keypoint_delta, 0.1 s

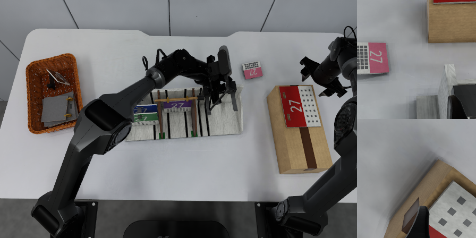R 455 737 413, 15 98 11, 62 -1 -78, 65. L 168 717 401, 77 63 8, 7 3 -100, 32. Camera 877, 1 93 37, 100 -1 0

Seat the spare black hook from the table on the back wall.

R500500500497501503503500496 L501501501495502532500504469
